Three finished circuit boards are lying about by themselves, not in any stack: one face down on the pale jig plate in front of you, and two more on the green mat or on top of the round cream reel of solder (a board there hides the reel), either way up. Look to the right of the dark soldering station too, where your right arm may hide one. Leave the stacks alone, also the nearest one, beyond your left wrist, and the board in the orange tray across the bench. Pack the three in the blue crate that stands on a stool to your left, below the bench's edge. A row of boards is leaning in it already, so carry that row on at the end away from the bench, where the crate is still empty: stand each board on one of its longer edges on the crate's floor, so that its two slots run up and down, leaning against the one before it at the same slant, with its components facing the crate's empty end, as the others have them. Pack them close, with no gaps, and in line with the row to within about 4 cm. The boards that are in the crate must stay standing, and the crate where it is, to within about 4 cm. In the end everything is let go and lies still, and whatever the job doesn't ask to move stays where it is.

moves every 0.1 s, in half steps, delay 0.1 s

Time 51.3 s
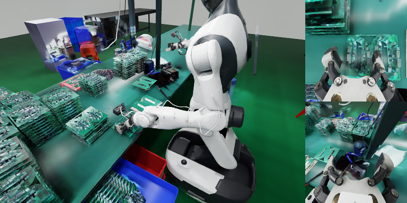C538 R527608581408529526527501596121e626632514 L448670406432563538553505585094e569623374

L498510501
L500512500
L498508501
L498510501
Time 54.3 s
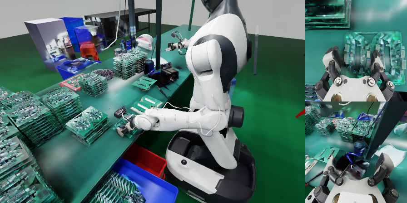C538 R527608581408529526527501596121e626632514 L450674404431563535549505587089e571622375

L517498476501476502490
L517500476500476500490
L517498476500476500490
L519498475500474500490
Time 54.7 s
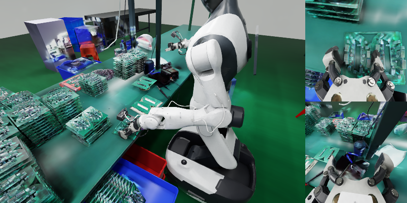C538 R527608581408529526527501596121e626632514 L452674399426562525536506593089e577622379

L517500476500476500490
L514500479502480499490
L513500485502484499490
L511500486500486500490
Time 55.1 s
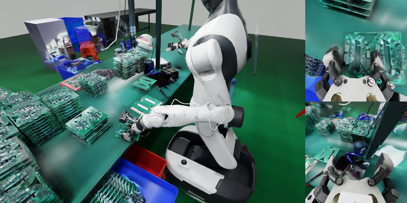C538 R527608581408529526527501596121e626632514 L455674395423562512520505598089e582621384

L510500488500490500490e510494493
L509500491500490500490e509494487
L509500491500492500490
L508500494500492500490
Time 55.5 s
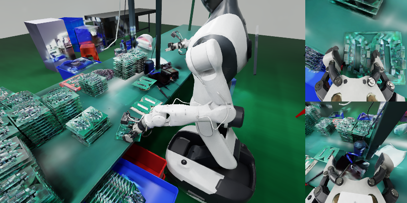C538 R527608581408529526527501596121e626632514 L457674392422562505510505599089e584620384

L505500493500494500514
L502500495500498500506e500496482
L500500496e499496480
hold
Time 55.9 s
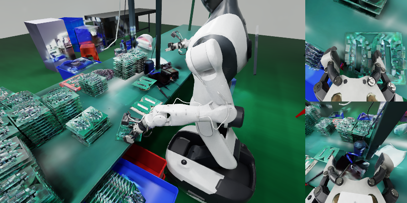C538 R527608581408529526527501596121e626632514 L457674390422562502507505600096e584620384

hold
hold
L504478500
L506454499
L477446494512506501500
